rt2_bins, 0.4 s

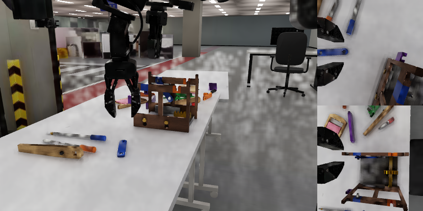R 473 -116 238, 9 0 -100, 3 100 0, 26. L 481 162 90, 2 -7 -100, -96 -29 0, 46. Camera 174 842 318, 27 -92 -27, -96 -28 0

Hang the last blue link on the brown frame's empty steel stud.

0 128 128 128 128 128 128 185 128 135 120 136 131 135 132
